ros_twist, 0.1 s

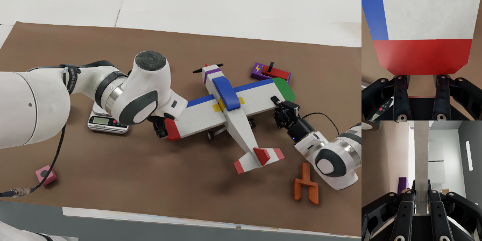R 547 -288 80, 82 58 1, 1 -3 100, 17. L 398 106 65, 0 1 -100, -91 -42 0, 41. Camera -4 8 856, 49 3 -87, 9 -100 2

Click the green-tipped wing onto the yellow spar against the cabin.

right_twist: {linear: {x: 0.020, y: 0.008, z: -0.002}, angular: {x: 0.00, y: 0.00, z: 0.17}}
right_gripper: {position: 0.000}
left_twist: {linear: {x: 0.005, y: 0.000, z: -0.001}, angular: {x: 0.00, y: 0.00, z: 0.00}}
left_gripper: {position: 0.040}
